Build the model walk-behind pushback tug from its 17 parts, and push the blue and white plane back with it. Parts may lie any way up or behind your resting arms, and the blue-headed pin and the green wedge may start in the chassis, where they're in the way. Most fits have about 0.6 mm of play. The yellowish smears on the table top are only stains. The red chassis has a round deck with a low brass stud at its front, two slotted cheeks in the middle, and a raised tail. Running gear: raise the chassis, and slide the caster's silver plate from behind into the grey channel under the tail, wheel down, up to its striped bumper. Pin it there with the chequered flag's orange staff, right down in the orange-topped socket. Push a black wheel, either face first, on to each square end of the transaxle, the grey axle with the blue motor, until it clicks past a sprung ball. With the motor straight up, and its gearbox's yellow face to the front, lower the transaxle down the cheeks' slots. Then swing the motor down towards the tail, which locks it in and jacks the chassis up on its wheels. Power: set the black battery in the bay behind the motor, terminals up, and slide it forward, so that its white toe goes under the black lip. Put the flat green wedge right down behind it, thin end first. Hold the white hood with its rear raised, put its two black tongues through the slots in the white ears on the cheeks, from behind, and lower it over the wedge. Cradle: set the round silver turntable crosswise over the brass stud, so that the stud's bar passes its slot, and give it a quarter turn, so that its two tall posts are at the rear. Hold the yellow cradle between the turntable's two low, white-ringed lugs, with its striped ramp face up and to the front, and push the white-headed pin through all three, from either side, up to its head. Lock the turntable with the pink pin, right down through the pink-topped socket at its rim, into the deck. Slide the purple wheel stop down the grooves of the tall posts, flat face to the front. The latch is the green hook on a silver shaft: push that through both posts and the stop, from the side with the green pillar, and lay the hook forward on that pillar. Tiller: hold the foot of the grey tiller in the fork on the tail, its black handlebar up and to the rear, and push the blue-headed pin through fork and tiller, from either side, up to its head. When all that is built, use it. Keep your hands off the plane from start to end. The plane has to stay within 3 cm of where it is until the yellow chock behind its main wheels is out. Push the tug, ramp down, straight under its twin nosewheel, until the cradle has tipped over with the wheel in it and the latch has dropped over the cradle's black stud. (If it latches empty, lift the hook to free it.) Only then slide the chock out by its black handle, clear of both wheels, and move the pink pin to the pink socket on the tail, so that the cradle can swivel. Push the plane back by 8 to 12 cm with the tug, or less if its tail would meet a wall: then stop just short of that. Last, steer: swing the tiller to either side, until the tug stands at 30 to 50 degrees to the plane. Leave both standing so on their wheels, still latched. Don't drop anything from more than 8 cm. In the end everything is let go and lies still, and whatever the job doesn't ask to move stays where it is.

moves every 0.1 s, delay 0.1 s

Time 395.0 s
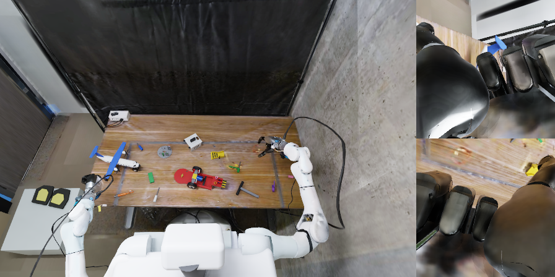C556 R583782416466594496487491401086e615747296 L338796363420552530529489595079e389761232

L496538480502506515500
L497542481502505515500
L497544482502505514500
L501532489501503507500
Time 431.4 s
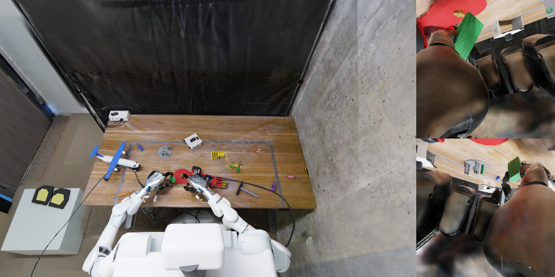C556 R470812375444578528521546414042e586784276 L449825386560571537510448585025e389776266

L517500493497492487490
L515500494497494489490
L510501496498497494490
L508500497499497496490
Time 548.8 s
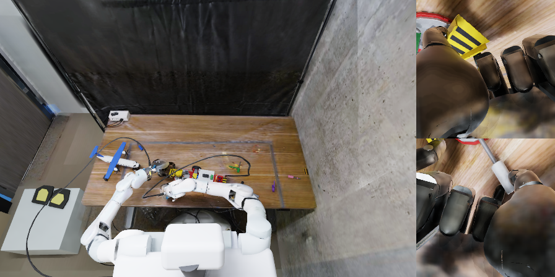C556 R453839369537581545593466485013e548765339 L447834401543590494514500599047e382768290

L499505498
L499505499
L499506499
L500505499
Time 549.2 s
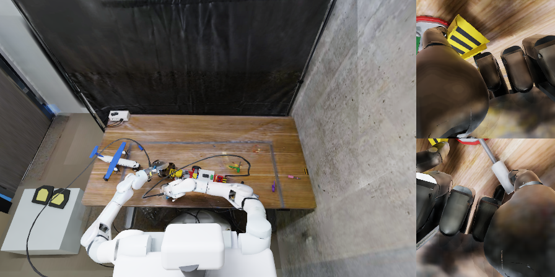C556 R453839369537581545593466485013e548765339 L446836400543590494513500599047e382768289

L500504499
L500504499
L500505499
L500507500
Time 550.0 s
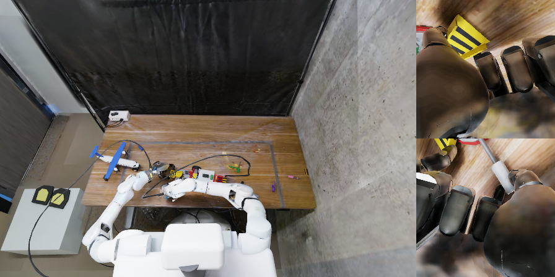C556 R453839369537581545593466485013e548765339 L446839400543590494513500599047e383769289

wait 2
R501500501499499499490 L500501500
R501499503498498498490 L501501500
R500498506
R500498507
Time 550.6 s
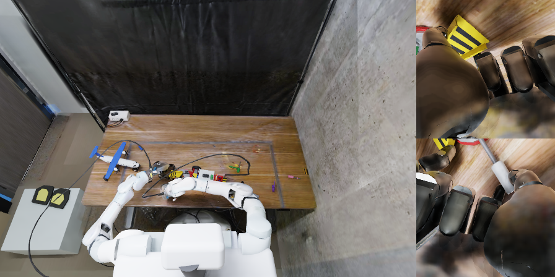C556 R454839369538581544592464487013e547764339 L446840400543590494513500599047e383769289

R501499506
R501500504
R501499504
R501499504
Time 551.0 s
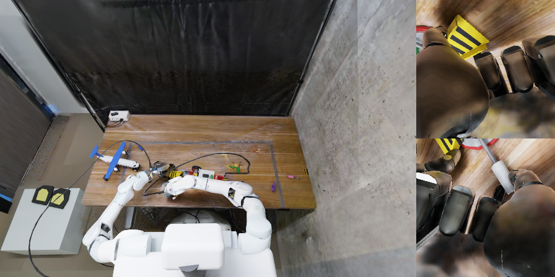C556 R454839371538581544592464487013e547763340 L447840400543590494513501599047e383769290

R501500506
R501500508
R501499506
R502499507
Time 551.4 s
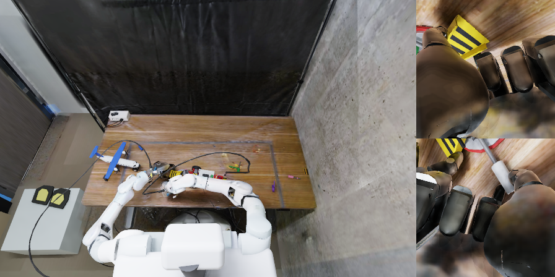C556 R454839373538582544592464487013e547763341 L447840400543590494513501599047e383769290

R502500508
R502499508
R502499507
R502500508
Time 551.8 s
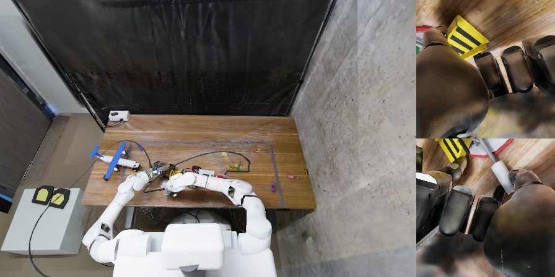C556 R454839375538581544592464487013e546762342 L447840400543590494513501599047e383769290

R502500507
R502499507
R502499508
R502499508
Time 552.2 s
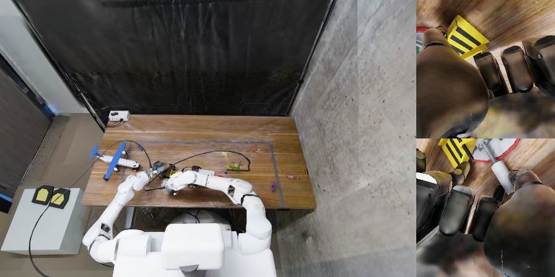C556 R455839378538582544592464487013e546761342 L447840400543590494513501599047e383769290

R502499507
R502500508
R502500507
R502499508
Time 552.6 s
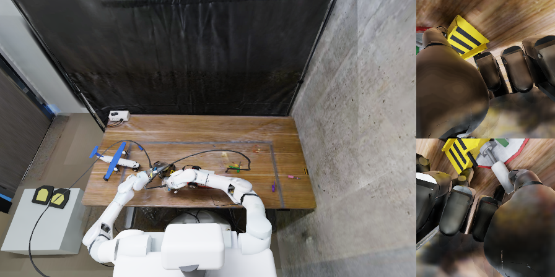C556 R455839380538582544592464487013e546760343 L447840400543590494513501599047e383769290

R502499508
R502499507
R502500507
R502500508
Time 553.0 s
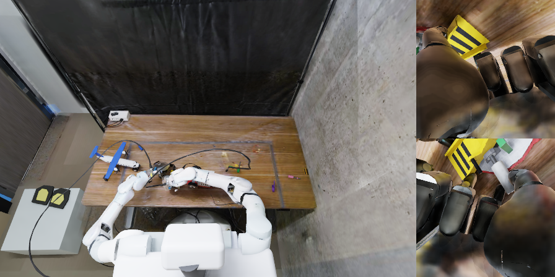C556 R455839383538582544592464487013e546759344 L447840400543590494513501599047e383769290

R502499508
R502499507
R502499508
R502499508
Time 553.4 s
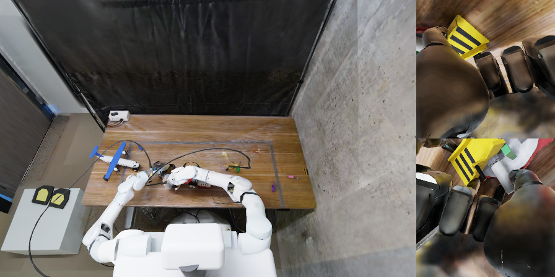C556 R456839385538582544592464487013e545758344 L447840400543590494513501599047e383769290

R501499505
R502500504
R502500504
R502499504
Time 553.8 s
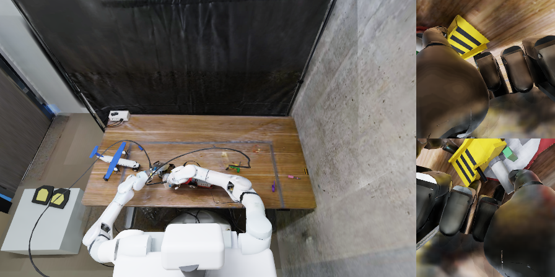C556 R455839386537582544593464488013e545757344 L446840400543590494512501599047e383769290

R500500500500500500490 L500500500
hold
hold
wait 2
R500500500500500500514 L500500500500500500532
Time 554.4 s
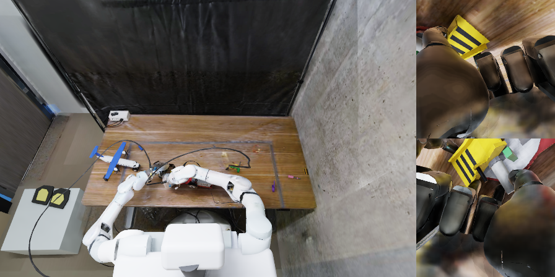C556 R455839386537582544593464488013e545757345 L446840401543590494513500599047e383769290

R500500500500500500514 L500500500500500500532
R500500500500500500511 L500500500500500500525
L500500500500500500505
hold
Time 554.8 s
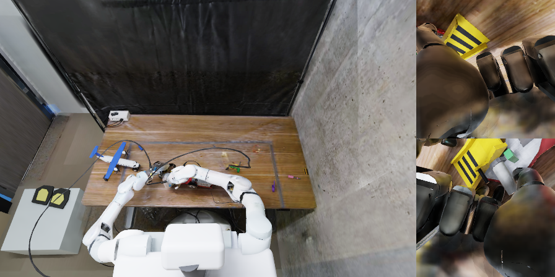C556 R455838386537582544593464488022e545757345 L446840400543590494513501599073e383769290

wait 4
R500497499 L497498501
R500494500 L494496501
R499487501 L489493503
R499482502 L486491504
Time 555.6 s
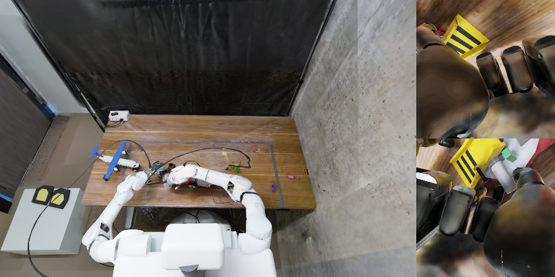C556 R456837385538582543592464488023e545757345 L445839400543590493513501599073e382768290

R503471504501501501500 L479485504
R507464505502502500500 L473478504
R522462514504505500500 L468467498500498501500
R535465519505508501500 L469460491500497502500
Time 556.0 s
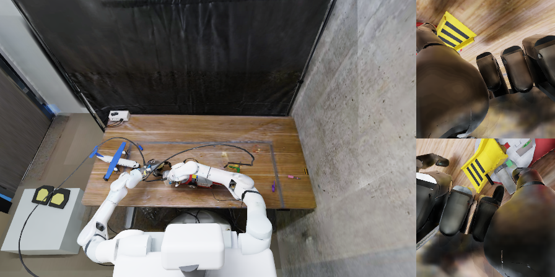C556 R458827386539581543592464485023e549755346 L437832401544590493513501599073e379764289

R541473520504509501500 L474462488500497502500
R536479516503508501500 L479468488
R532483512503508500500 L481472489499498502500
R533486511503509500500 L480471490499497503500
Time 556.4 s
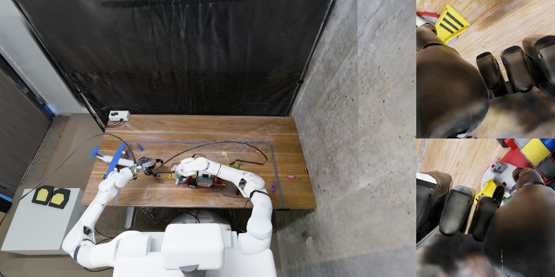C556 R472817393544579543590465473023e560753346 L428818397543590494509502600073e371753282

R534488510502509500500e528491498 L481469490499497503500
R536489509502509500500e528489498 L482470490499497502500e495490481
R538489510503509499500 L482470491499496502500e499499480
R538491509502510499500 L482468493499494502500
